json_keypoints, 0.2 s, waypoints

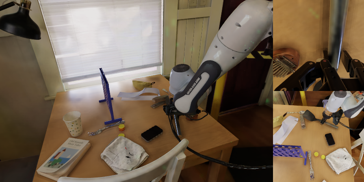R 600 -231 15, 10 -26 -96, 93 37 0, 30. Camera 418 521 595, 43 -77 -47, -89 -45 -7
{"arm": {"points": [587.7, -199.8, 130.0, 576.7, -239.8, 14.6, 623.1, -221.6, 14.6]}}

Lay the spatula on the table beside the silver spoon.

{"arm": {"points": [585.1, -200.1, 132.8, 587.8, -234.8, 17.5, 606.4, -227.5, 17.5]}}
